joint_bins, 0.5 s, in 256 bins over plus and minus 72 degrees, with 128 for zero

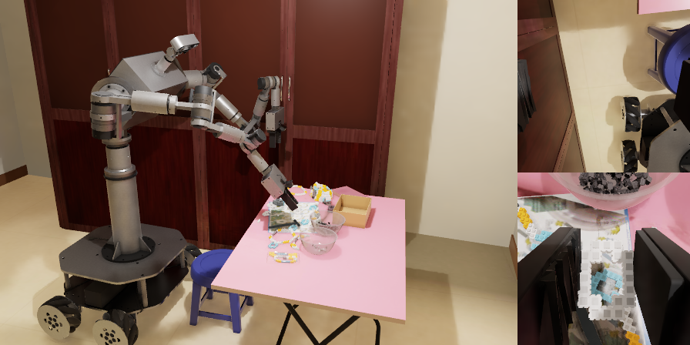R joints 42 84 -29 -49 61 50 79, 585 -37 107, 61 14 -78, 21 -98 -1, 27. L joints 3 61 -89 -113 -39 147 -41, 352 446 199, 1 0 -100, -2 -100 0, 72. Camera 1036 -1677 859, -32 88 -34, 94 34 0

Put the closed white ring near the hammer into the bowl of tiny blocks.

125 104 123 138 135 89 94 75 128 128 128 128 128 128 128 252
